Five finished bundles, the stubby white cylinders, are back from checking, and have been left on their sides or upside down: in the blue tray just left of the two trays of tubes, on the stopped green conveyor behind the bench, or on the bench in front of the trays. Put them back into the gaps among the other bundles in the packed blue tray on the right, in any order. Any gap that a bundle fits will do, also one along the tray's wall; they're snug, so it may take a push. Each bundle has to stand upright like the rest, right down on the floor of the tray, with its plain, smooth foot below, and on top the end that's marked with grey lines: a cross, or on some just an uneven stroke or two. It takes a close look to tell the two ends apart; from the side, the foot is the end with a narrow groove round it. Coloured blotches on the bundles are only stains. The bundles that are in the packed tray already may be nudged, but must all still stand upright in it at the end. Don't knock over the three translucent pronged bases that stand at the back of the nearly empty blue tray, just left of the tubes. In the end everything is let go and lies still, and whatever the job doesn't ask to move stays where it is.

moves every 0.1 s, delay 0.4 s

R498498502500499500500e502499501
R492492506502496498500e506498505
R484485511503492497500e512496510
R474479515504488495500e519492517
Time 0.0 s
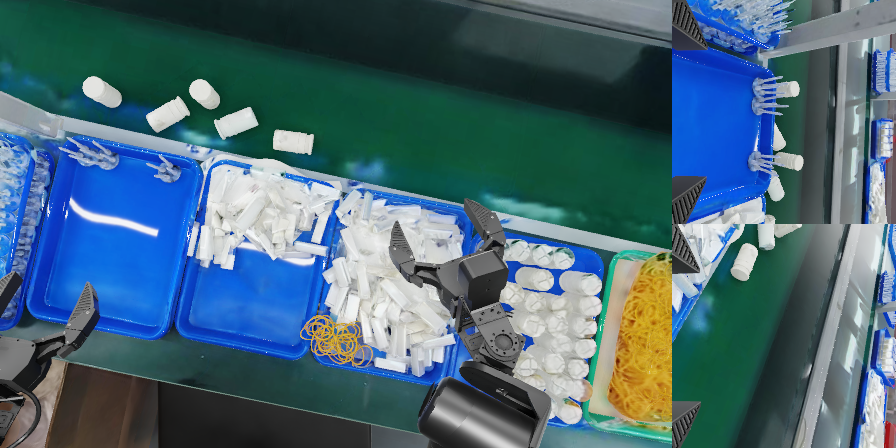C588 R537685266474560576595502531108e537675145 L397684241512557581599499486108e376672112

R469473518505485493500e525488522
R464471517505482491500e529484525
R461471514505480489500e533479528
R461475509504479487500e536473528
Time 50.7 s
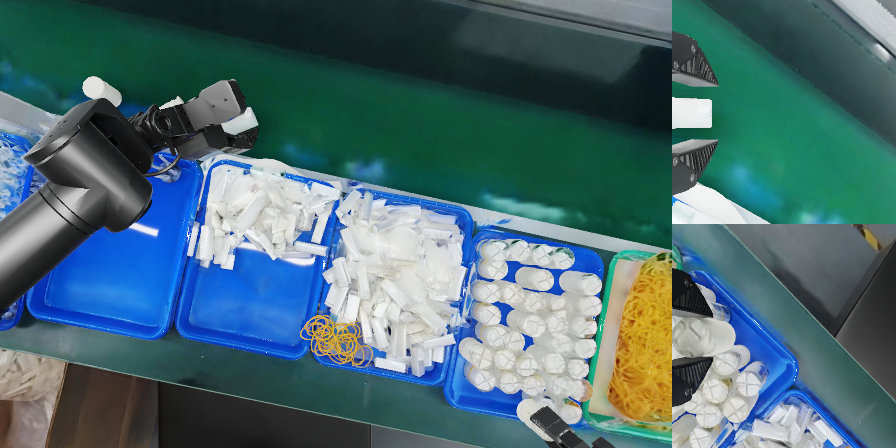C588 R582681180497600504443495582037e567549134 L463708306532587537538524411052e397626217

R500502499 L500506499
L500503499
hold
hold
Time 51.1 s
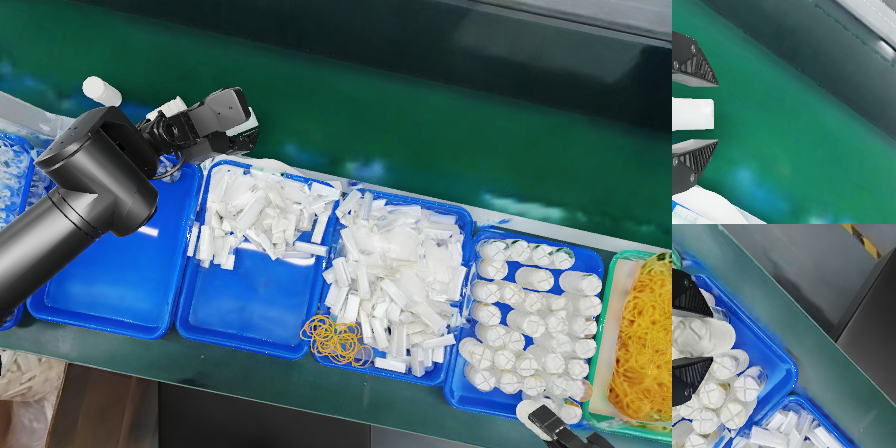C588 R582682180499600501443499582037e567549136 L463711306530587540536528411052e397627216

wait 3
R500503499500500499490 L499504500
R499506499501500498490 L498506500500499501500
R497506498 L498506500
R497506498 L498505501
R499507499 L497506501
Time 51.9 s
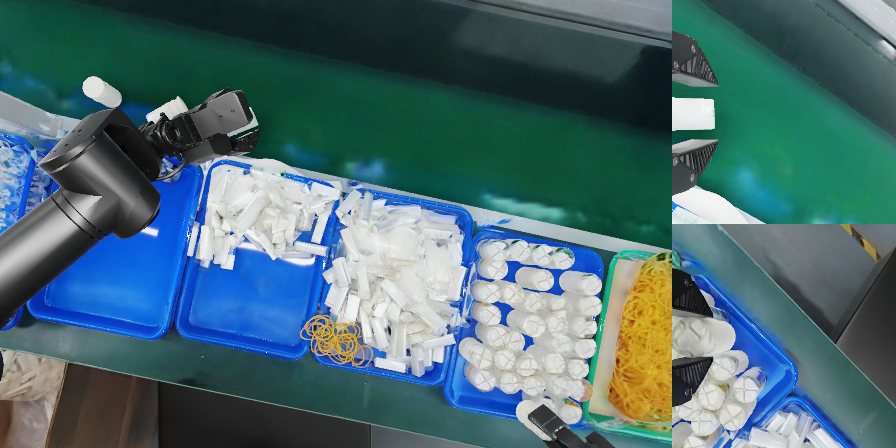C588 R582683180500600501443499582037e567549137 L463712306529587540536529411052e397628216

R499506499 L497506500499499500500
R499506499 L498505500
R499507499 L498505501
R499506499 L498505500
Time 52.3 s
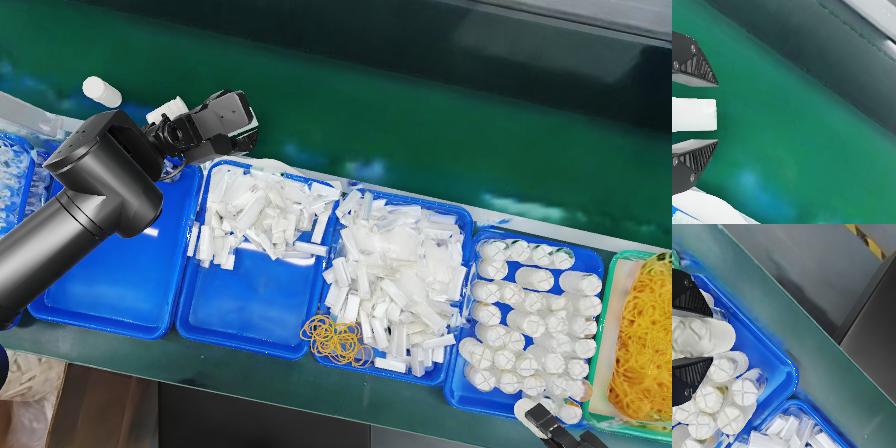C588 R582685180501600501443500582037e568550136 L462714307528587541536530412052e398629216

R499506499 L498506500500499500500
R500507499 L498506500
R500506498 L498505500
R500506498 L498505501
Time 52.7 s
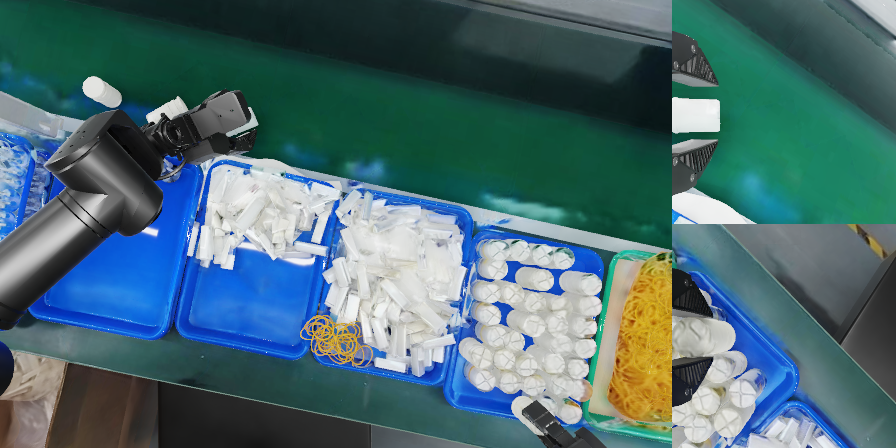C588 R582688180501600501443500582037e569551137 L461716307528587540537529412052e399629215

R500507499 L497506502
R499505499 L498505500
R500505499 L497505500
R500507499 L498506500
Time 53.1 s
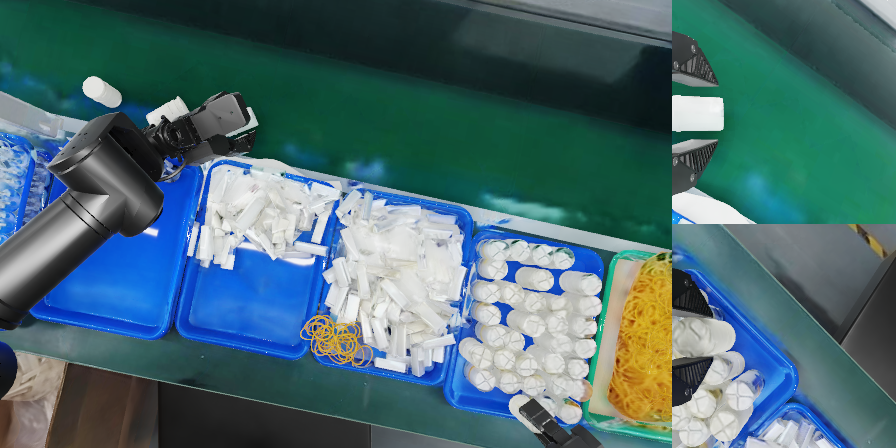C588 R582690180501600501443500582037e570553138 L460718307528587541538529412052e399631215

R499506499 L497506500
R500506499 L498505500
R501507499 L497506501
R500506499 L498505500
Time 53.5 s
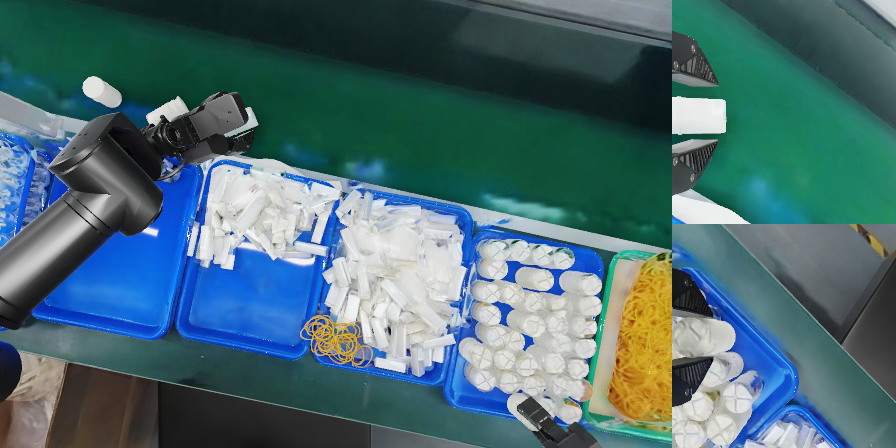C588 R581692180501600501443500582037e572554138 L459720308528587541538530412052e400631215

R500506500 L498506500
R501507499 L498506500
R501506499 L497506499
R501505499 L497505500
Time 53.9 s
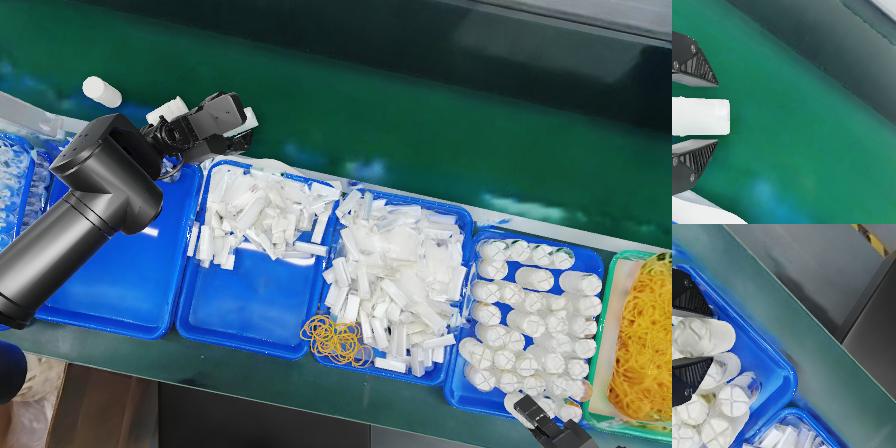C588 R581695180501600501443500582037e573556139 L458722308528587541538529412052e401632214

R501506499 L497505501
R500506499 L498505500
R500506499 L497506500499499500494
R501507499 L497506500499499500494
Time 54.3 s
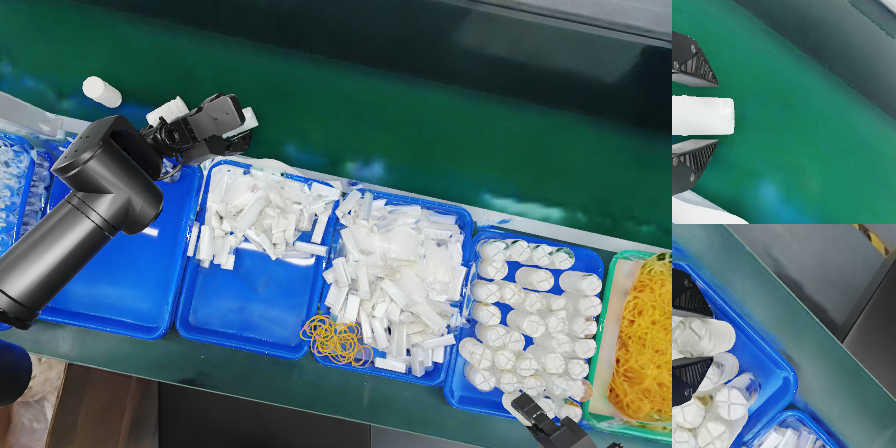C588 R581697180501600501443500582037e575557140 L457724309528587541538529412052e402633214

R501506499 L498505500
R501503499500500500514 L499503500500500500475
R501501499500500499510 L500501499500500500476
R501500499500500499507 L499501499500500500483
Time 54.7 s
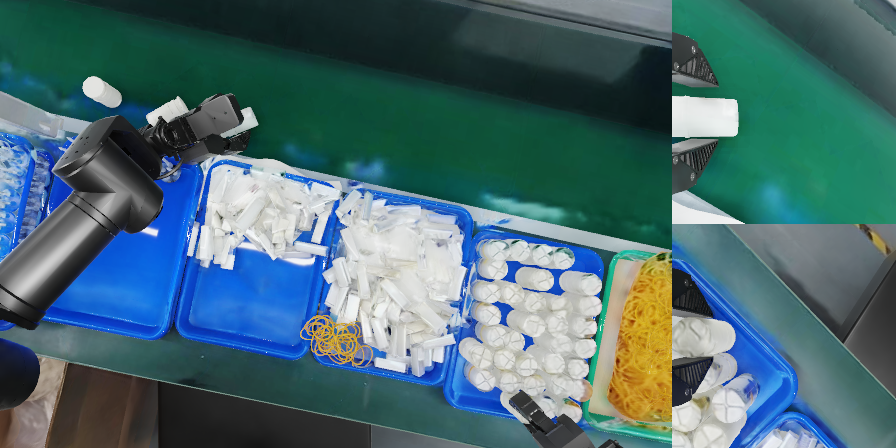C588 R581700180501600501443500582037e576559140 L456726309527587541538529412049e404634213

L499501500500500500485
L499501500500500500485
L499501500500500500485
hold
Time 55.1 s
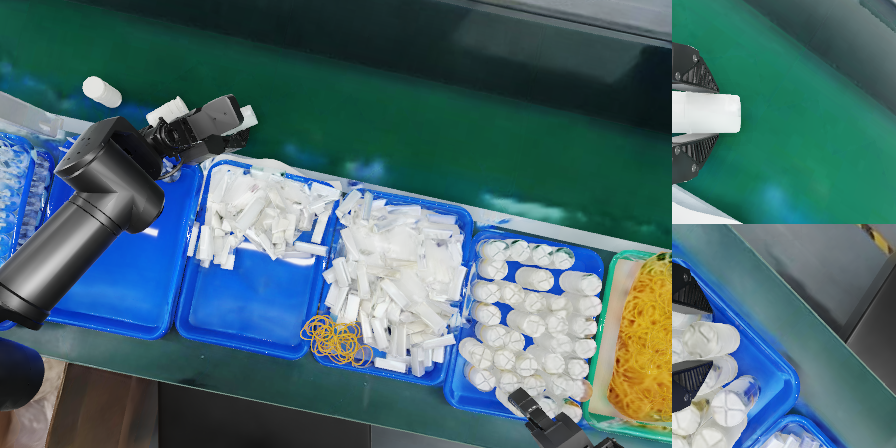C588 R582701180502600501443500582045e576560141 L456726309527587541538529412039e405635213

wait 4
R499488500 L506488497
R499475500 L512475495
R497473507503499505500 L518463497
R493477511505498510500 L518460498501502498490
R490482518505498510512 L515461495500505495490
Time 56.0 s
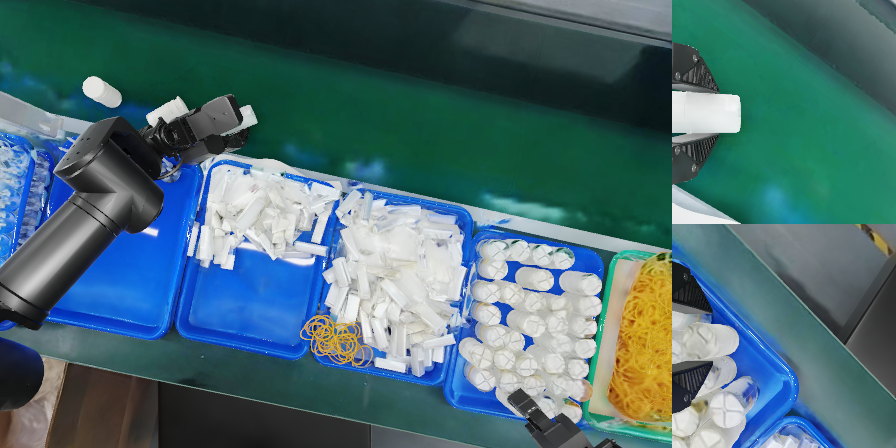C588 R581700179502600501443500582045e576559140 L456726309527587541538529412039e404634213

R485485523505498509512 L511461492500508492490
R480488525505497510509 L509463491500509491490
R479490525505497509500 L515469486500509491490
R478492527505498508500 L521474480500509491490
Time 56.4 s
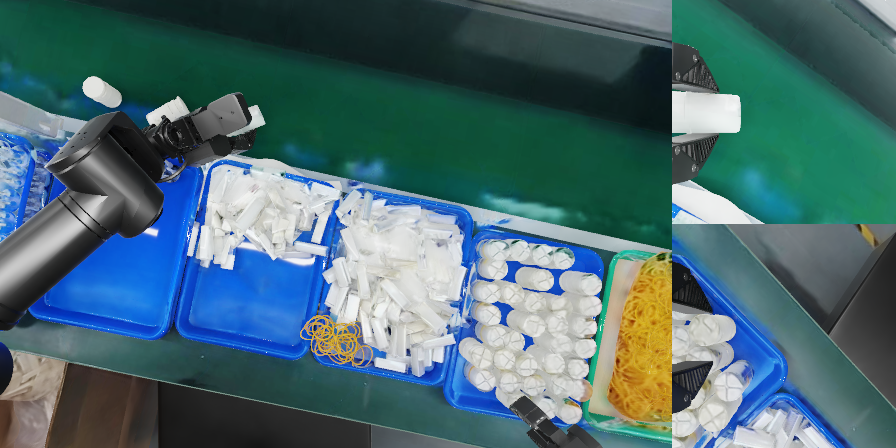C588 R578691181492600504442492581047e573555138 L462714306529587539537528411039e397629216

R477492527504498508500 L522477476500509491490e479504495
R485495518503499505500 L514484485501505494490e487505496
R486497517502499504500 L516489482500505494490
R480496522503499506500 L520489476499506494490
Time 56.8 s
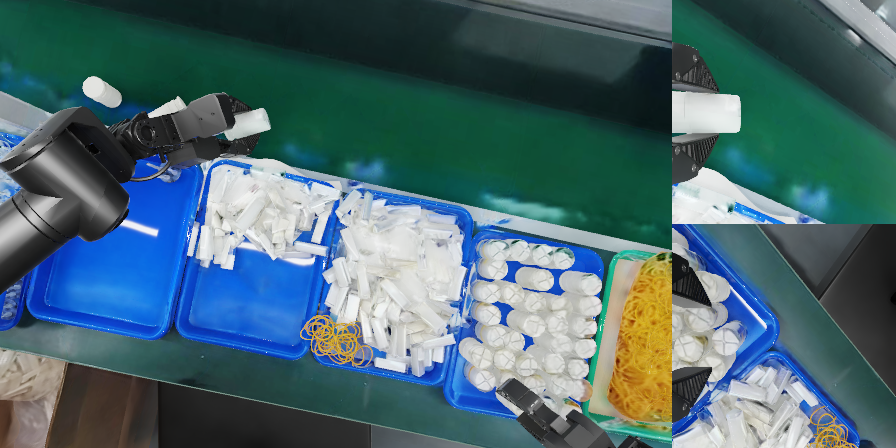C588 R570686190478597510441479578057e574557138 L467702300544583534529523407039e387626216

R477495525503498507500 L523488473499507493490
R485496517502498505500 L516490482500505495490
R484496517503499505500 L515493481500505495490
R480496521503499506500 L520492476500506493490
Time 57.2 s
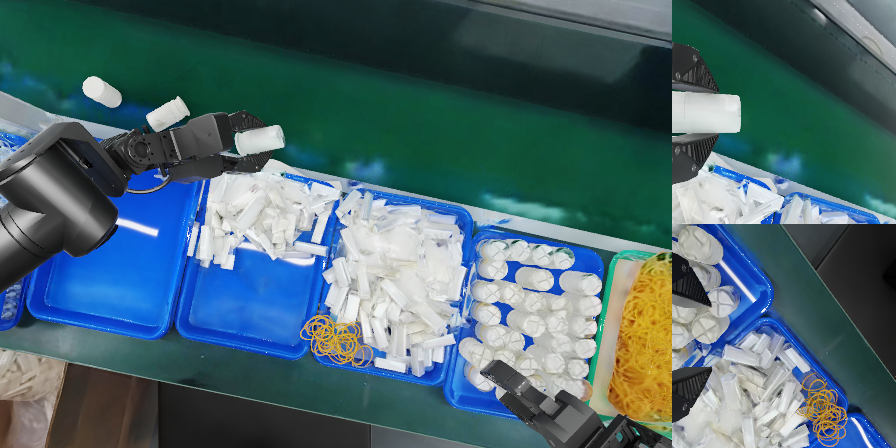C588 R562684198470594513442471576057e576560140 L473697291554579529522520404039e381627214

R476495525503498507500 L523493472500507493490
R484497517502499504500 L515494482500504495490
R484496517502499505500 L515494482500504495490e498511495
R479495521503498506500e509518505 L519493477500506493490e498514494
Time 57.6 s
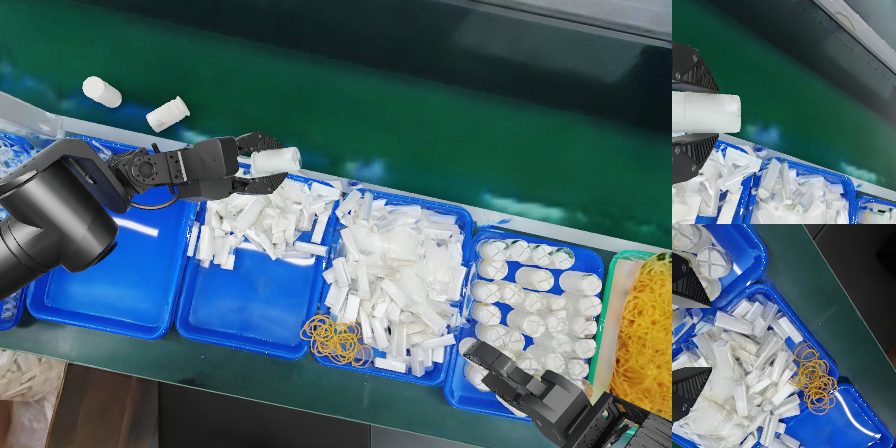C588 R555682206462591516443463573057e579564142 L481693282563574523515518403039e378629213

R477494525504498507500e510522506 L525493470499508492490
R484494519503499505500 L515495481500505495490
R484494518503499506500 L515494482500505495490
R479492522504498508500 L520492477500507493490
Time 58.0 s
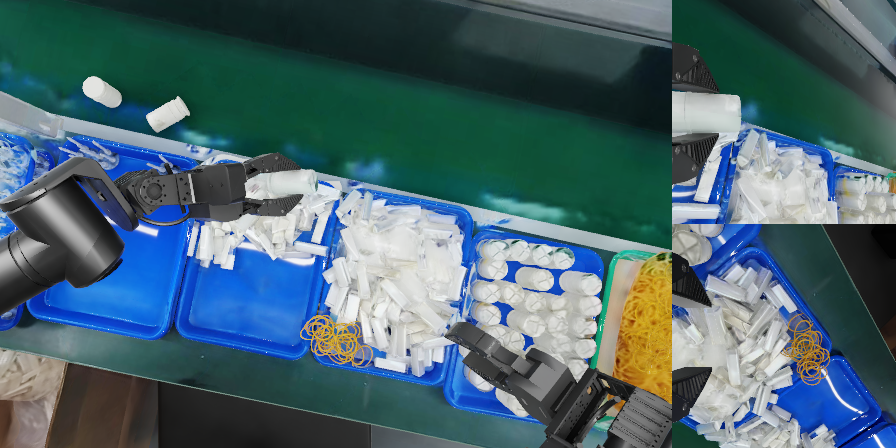C588 R547681213455588518444457571057e582568145 L488692273570569518509516402039e376632211

R476491525504498509500 L523492472499508491490
R485494517503499506500 L516494481499505494490
R485490516503498507500 L515490483499506494490
R481483520504498509500 L519482479500509491490
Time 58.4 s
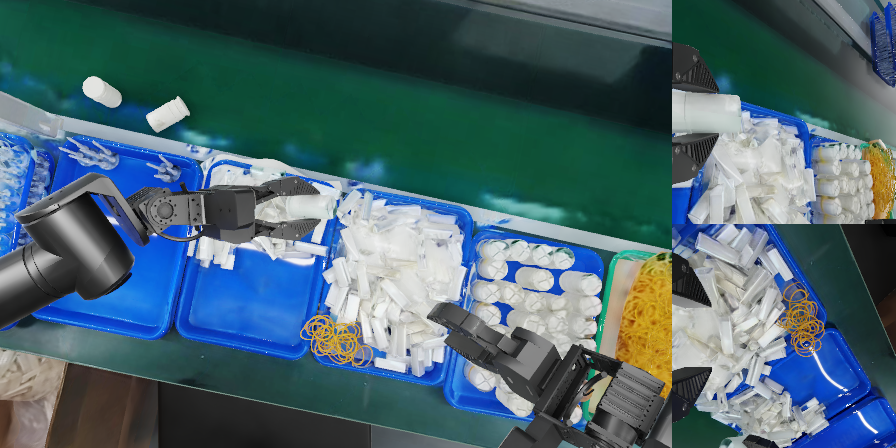C588 R540678221447582520447449568057e585575147 L495690263577563510501515401039e376636210

R481484521504498509500 L518484480500509492490
R478478524504498510500 L521477476499509491490
R473471529505498512500 L528467470499510489490e512510498
R483480519504498507500 L519477480500506493490e509508498
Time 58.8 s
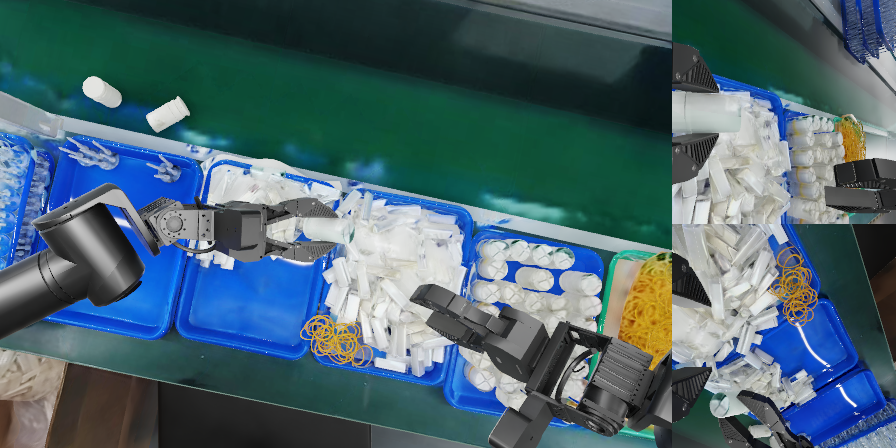C588 R532674228438575522451440564057e587583150 L502687253584555501492514401039e377639208

R494493507 L507490495500502497490
R500498503 L501497502
R500499502 L501497502
L501497501
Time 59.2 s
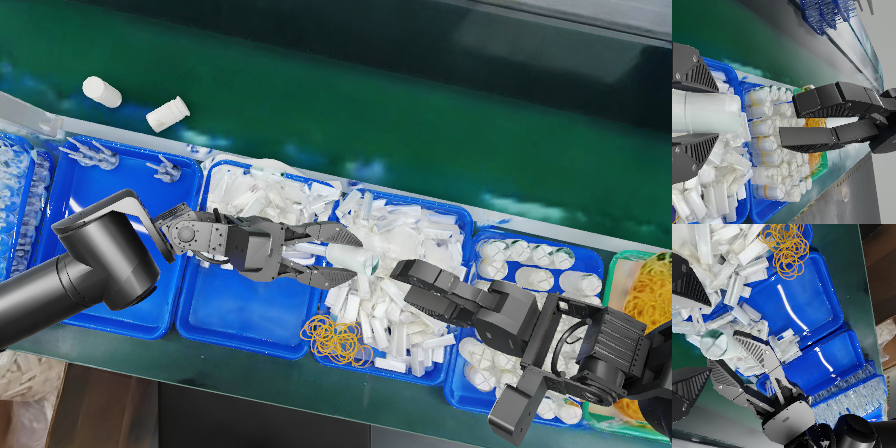C588 R523665237427565524458431559057e589592154 L511678243589544489480514403039e380642208

L501497501
L501497500
L501497500
L501497501
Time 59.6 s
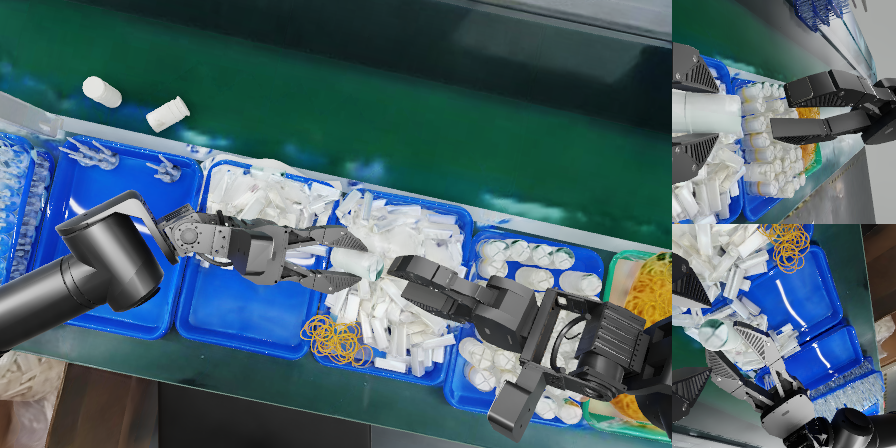C588 R523665238427564524458430558057e589594154 L512677242590543488480514403039e381643208

L501497501
L501497501
L501497501
L501497500
L500498500
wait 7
R490511503
R480521507500501499500
R480519503
R484513502500499500493
R486514504500500499493
R490509501500500500470
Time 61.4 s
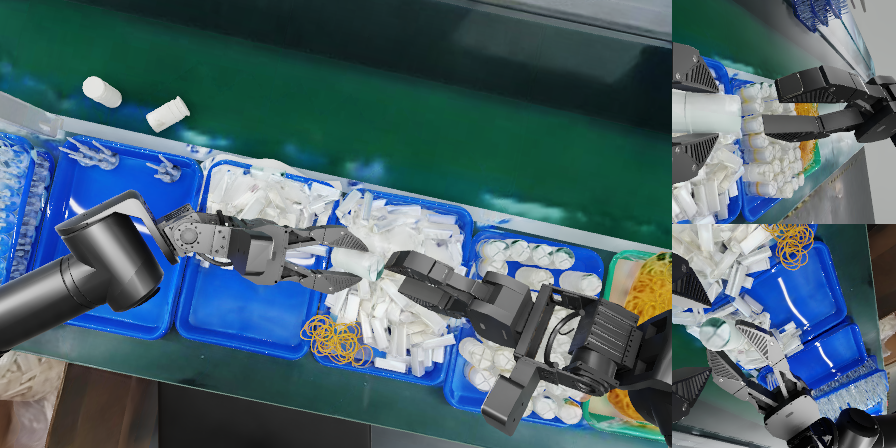C588 R521667240427564525458430558057e589596155 L512676242590542488480515403039e381643208

R496502499500499500473
R499501499500499499481
R499500499500500500489
R500500499500500500489
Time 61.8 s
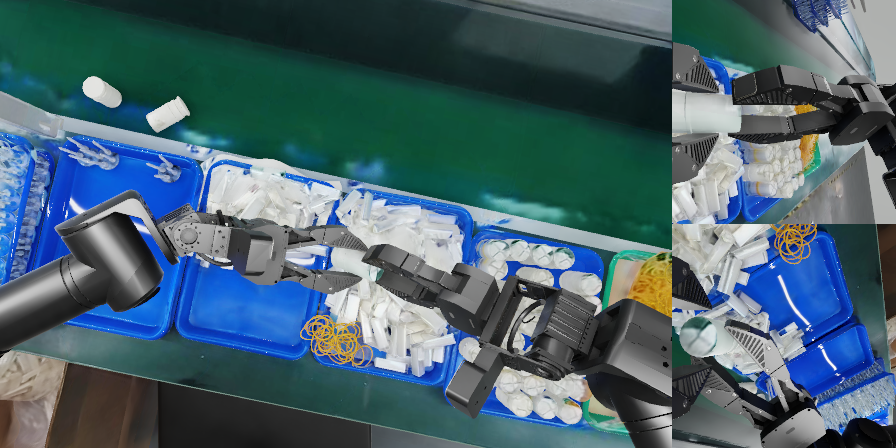C588 R514673242428564525458430558049e589602157 L512676242590542488480515403039e381643208

R500501499500500500489
L501500500500500500515
L501500500500500500515
L500499500500500500513
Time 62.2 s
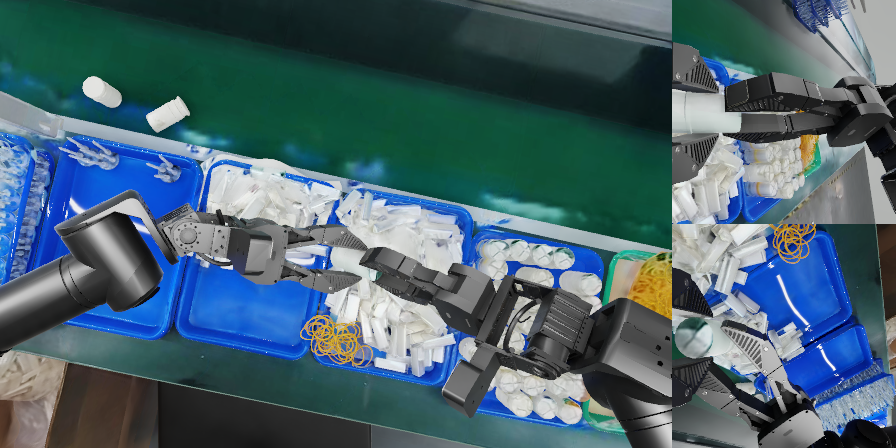C588 R514674242428564525458430558038e589603157 L512676242590542488480515403039e381643208

L500500500500500500506
hold
hold
hold
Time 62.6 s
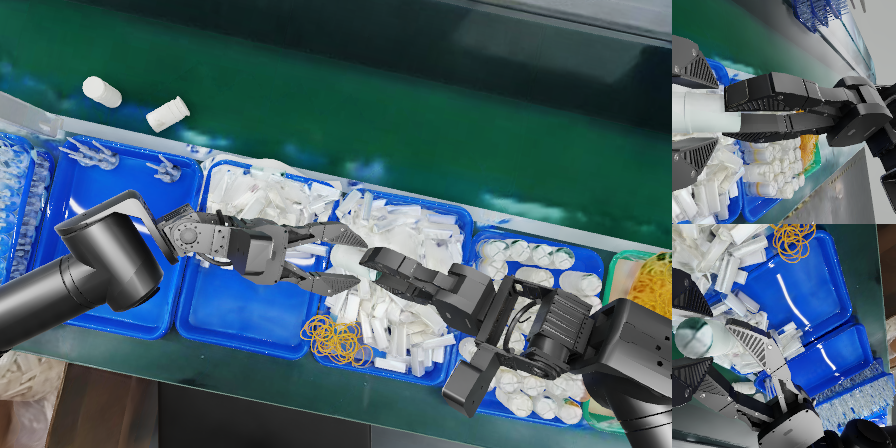C588 R514674242428564525458430558038e589603157 L512676242590542488480515403049e381643208

hold
R507493498 L488495501500499501508
R514487496 L477489503500499501508
R523485496497502494490 L476481508500495504506
R528485496495504490490 L481479509500491508500
R529485497496504490490 L479480514501491508500
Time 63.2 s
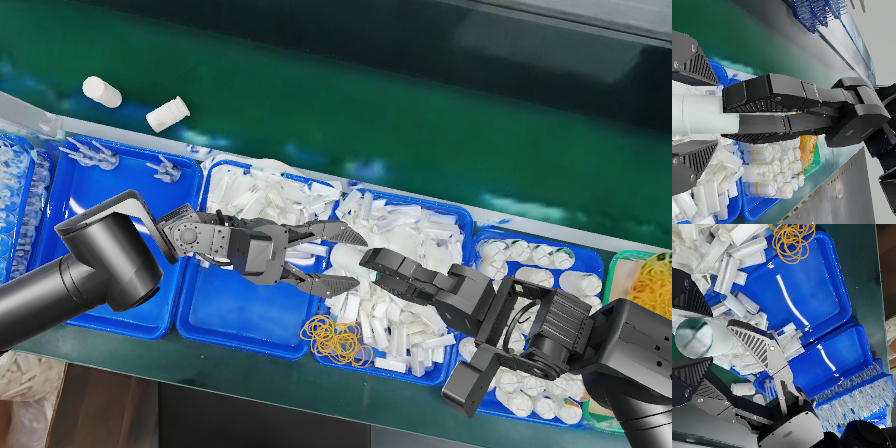C588 R514673241428564525458430558038e589601157 L511676242590543488480515403054e380642208

R530490497496503491490 L475487519501492508500
R527493498497502492490 L475492521500492508500
R527494499498502494490 L476495522500492506500
R527496499497503494490 L474499525501492506500e492494498
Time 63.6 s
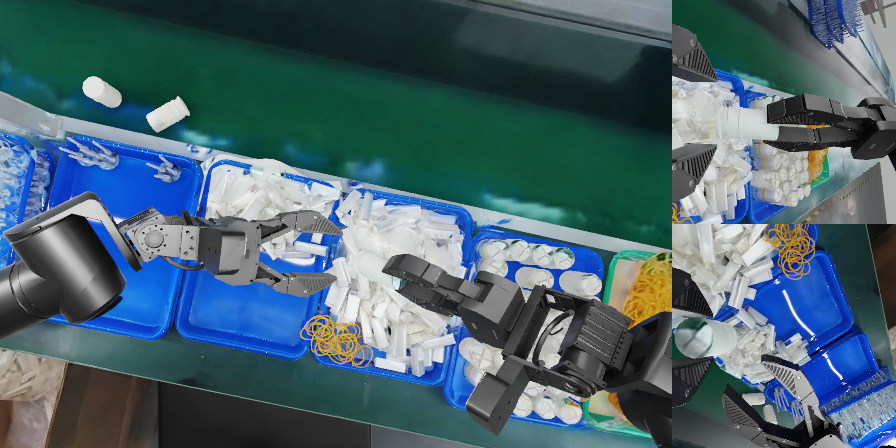C588 R523668239434572524454437563038e588591154 L502670246587550496488513402060e372637208

R529498499497503494490 L473503525500493507500
R518498499498502496490 L484500515500496504500
R519499499498502496490 L483503517500495503500
R524500498498502495490e500500497 L477506522500494505500
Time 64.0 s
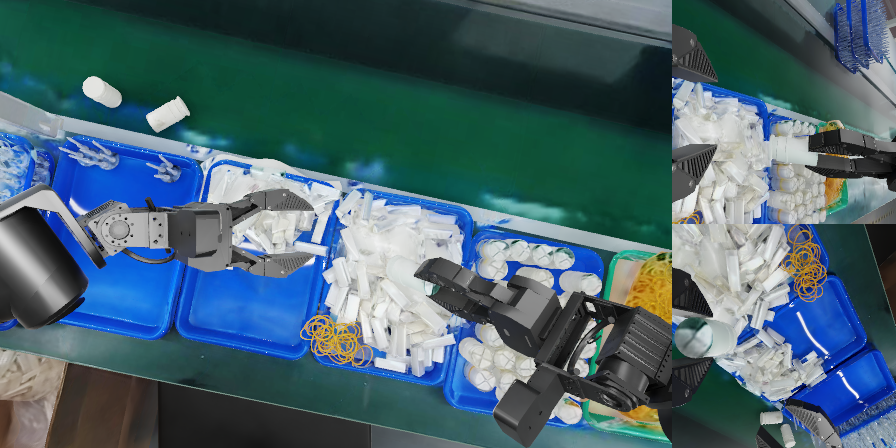C588 R534665238443579522450445567038e587584152 L492667255581558506499512401060e367631208

R529500499498502495490e500500497 L472508528500493506500
R517498501499501498490 L482505518500496504500
R518500501498502497490 L482508517499496504492
R523500500498502495490 L478510521499495505492
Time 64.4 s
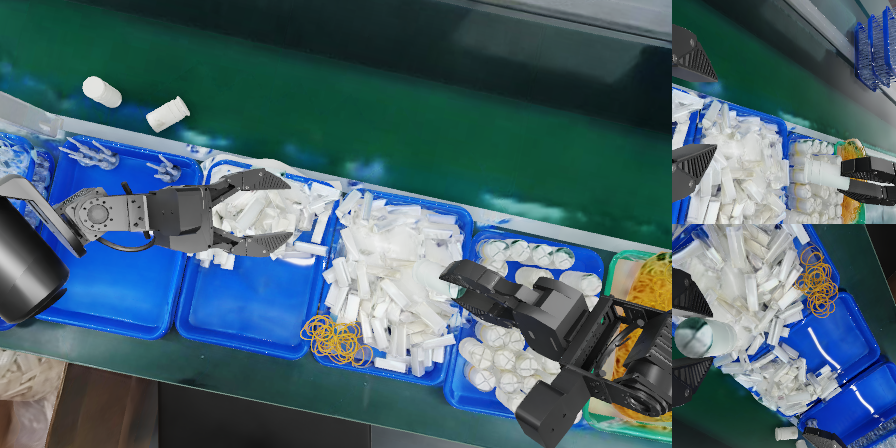C588 R543665236449584520449452571038e586581151 L484669263576564512505512401060e365629208

R528500500498502495490 L474512526500494505493
R518499500499501497490 L483508516500496503500
R518501501499502497490 L482509516499496504500
R523502499498502496490 L478512521499495505500
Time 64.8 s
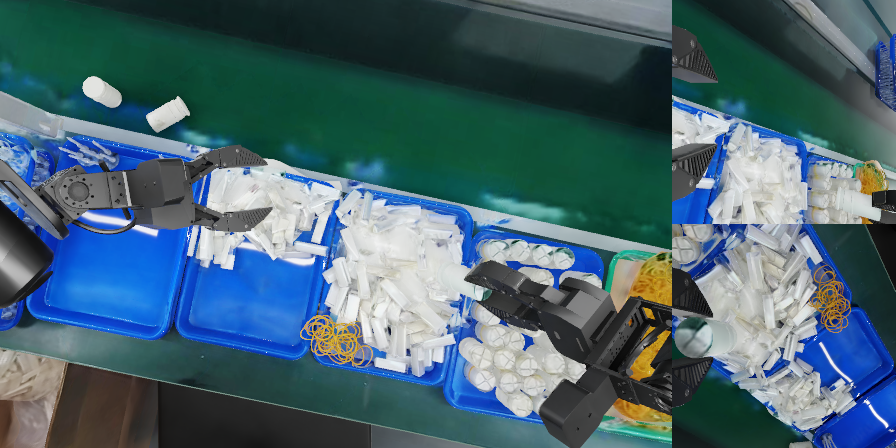C588 R552665236454587519448457573038e586580151 L476671272571568517511513401057e365627208

R528502499497502495490 L475514525500494505500e504502501
R517501500499501497490 L485510515500496503500e503504501
R516502501499502497490 L487511514499496503500
R523504500498502495490 L482514519499495505500
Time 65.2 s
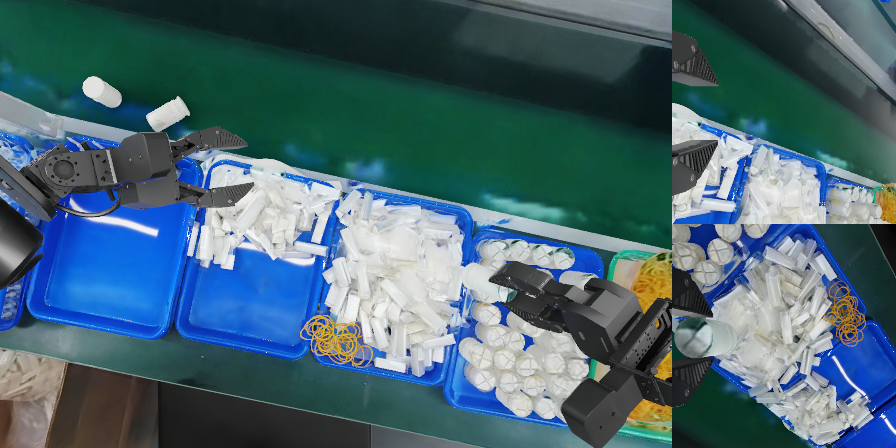C588 R561666235460590517447462576038e586580151 L468675280566572521517513402052e364625209

R527504500498502495490 L476516523499494505500
R517502500498501497490 L484510515499497503500
R517503500498502497490 L485512515499497504500
R522505501498502496490 L482516519500495505500
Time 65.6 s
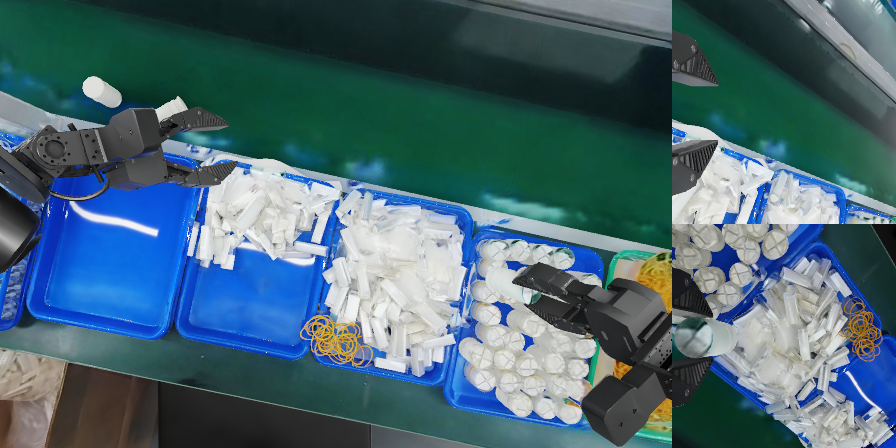C588 R570667234466593515447467578038e586580152 L460679288560576526523515404052e366626209

R526507500498502495490e503513502 L478519522500494505500
R516504501499501497490 L485513514500496503500
R515504502499502496490 L486514513499496504500
R522507501498502494490 L482518518499494506500
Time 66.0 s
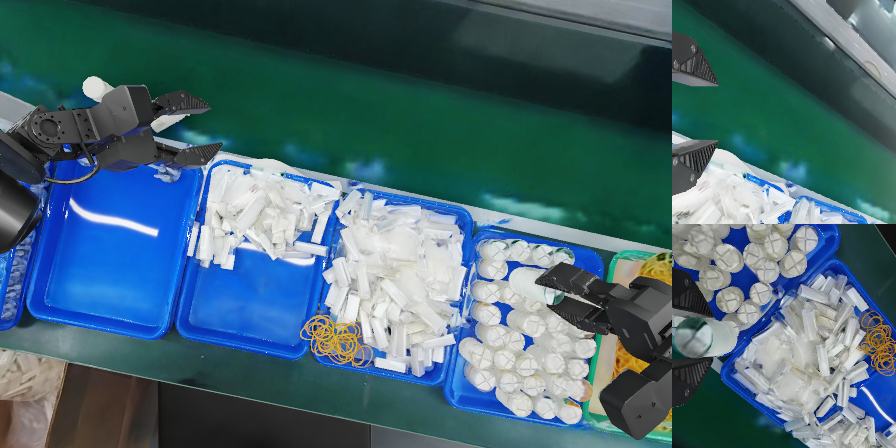C588 R579669234472595513447473580038e587582153 L453684296554579529528516405052e368625211

R526509499497503494490 L479522521499493506500
R515506500498502497490 L486514513500496504500
R515508501498502496490 L486517512500495504500
R519512501497503493490 L485521514500494506500
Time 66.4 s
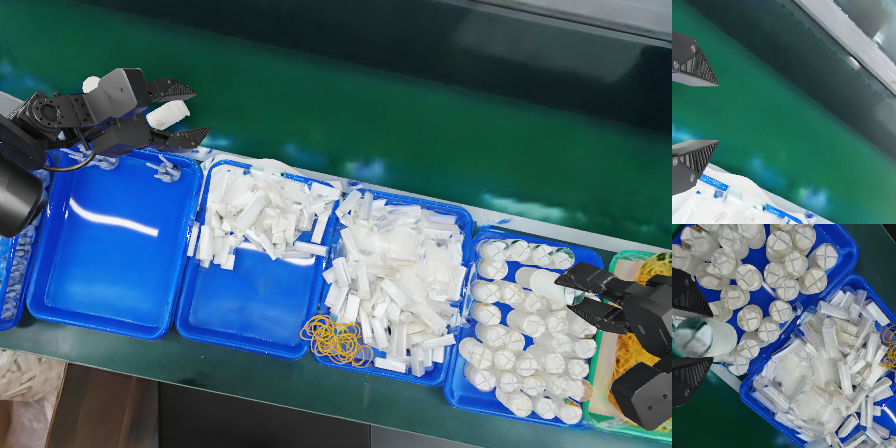C588 R587671233479597510447480582038e587586154 L446691303547582532534517407052e372625212

R518513500497503494490 L484524513499494506500
R510507500498501496490 L490516508499496504500
R506507501498502497490 L492515505499495504500
R504508501498502497490 L494516504500495504500
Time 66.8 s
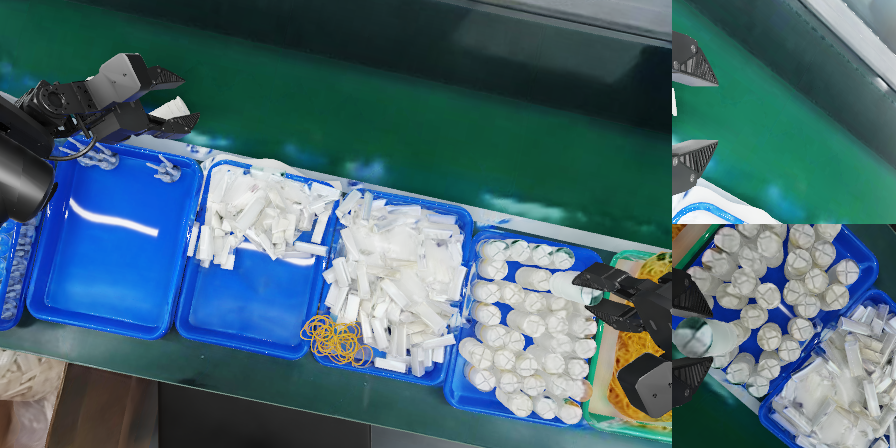C588 R596675233487599507449488585038e588589156 L440697310538585536540520410052e377626214

R502509500498501497490 L495516501499496503500
R502506500499501497490 L494514500499497503500
R501504501 L496511501500497503500
R502504500499500498490e501505500 L497510501500498503500
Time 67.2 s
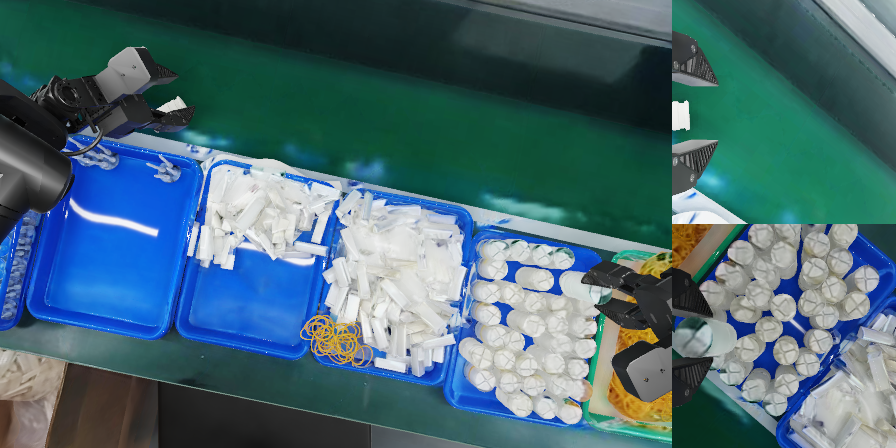C588 R601679232494600503451494587038e588591157 L436704314530587538545523413052e383627215

R502504500499501498490 L497509501499498502500
R500503502499501499490 L497509501499498502500
R502503501 L497509500500498502500
R500503501500501499490 L498507500
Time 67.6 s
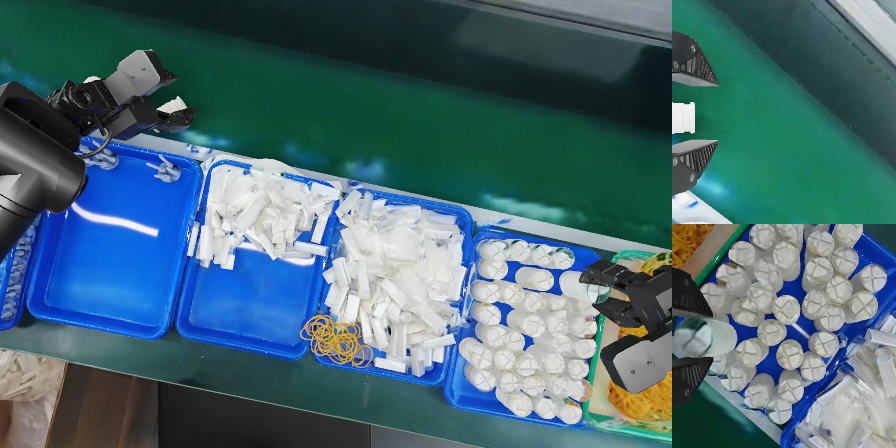C588 R602681232498600501451498587038e588592157 L434708315525588539548524415052e387628215

L499504499
hold
L501501499
L501501499
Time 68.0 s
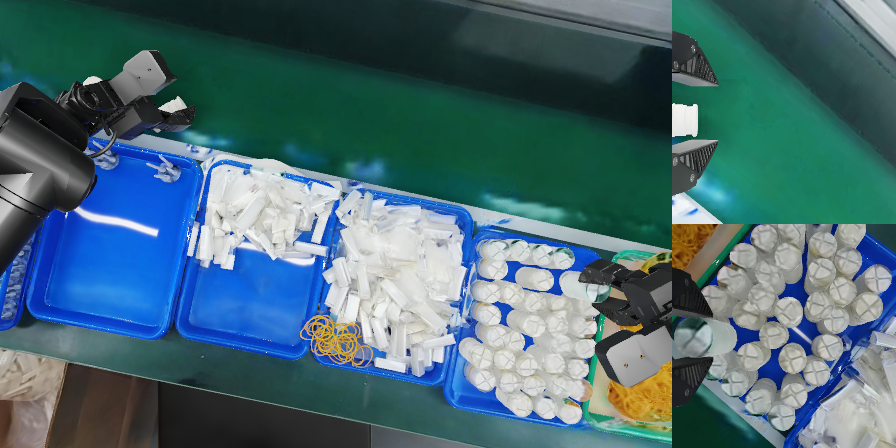C588 R602683232499600500452500588038e588594157 L433711316522589540549525417052e389629215

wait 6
R500503501 L499504499
R501506501 L498506499
R500506501 L498505499
R500506500 L498505500
R500507500 L498506501
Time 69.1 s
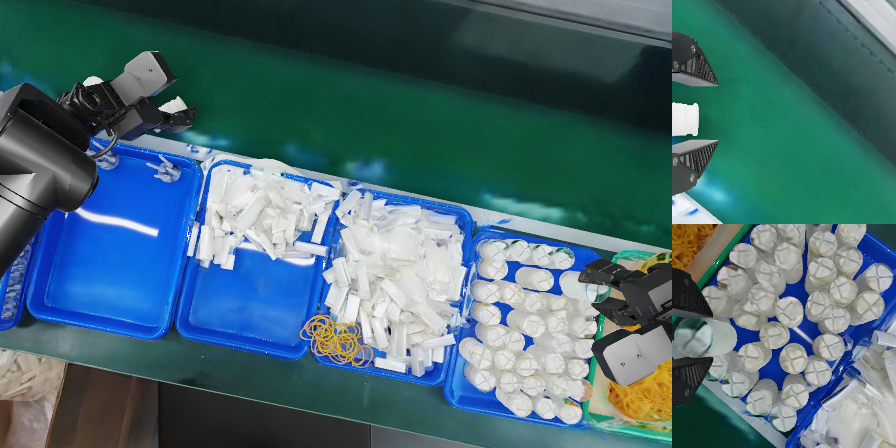C588 R602683232500600500453500588038e588594157 L433711316522589540549525417052e390629215

R500507500 L497506500
R500506500 L498505500500501500500
R500507500 L497506500
R500506500 L497505500
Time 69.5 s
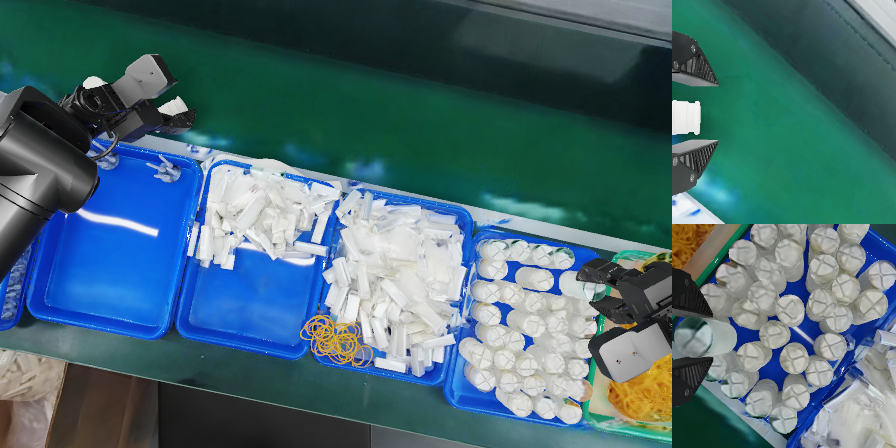C588 R602685233500600500452500588038e588595157 L432714315522589540549525417052e390630215

R500507500 L498505500
R500508500 L499505500
R500507500 L499506499
R500507500 L498506499
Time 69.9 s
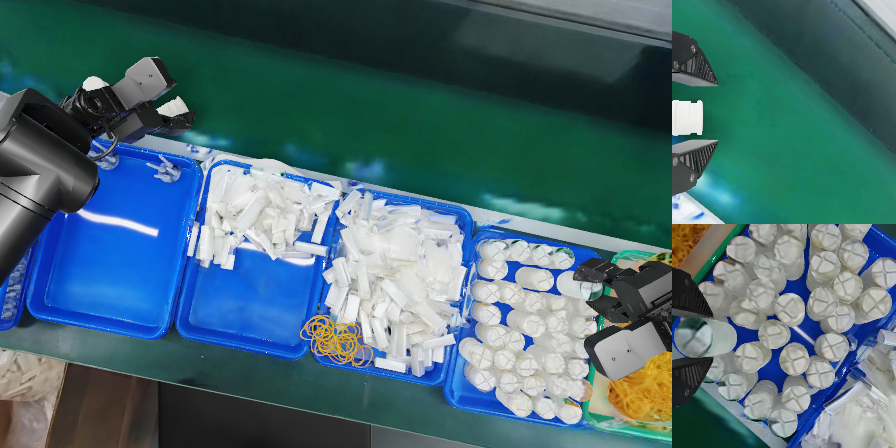C588 R602687233500600500452500588038e589597158 L431716315522589540549525416052e391631215

R500507500 L497506500
R500506499 L497505500
R500506500 L497505500
R501508499 L498505500
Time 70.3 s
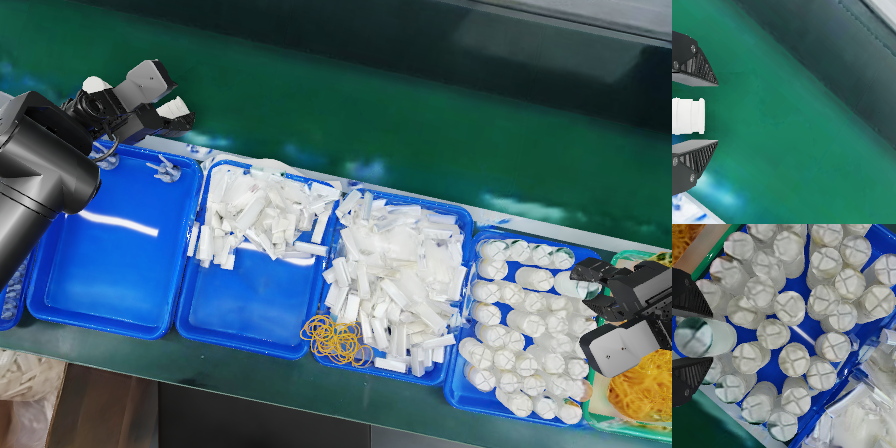C588 R602690233500600500453500588038e589599158 L431718315522589539549525416052e391632214

R500507499 L498505500
R500507500 L498505500
R500508500 L497506499
R499506500 L497505499
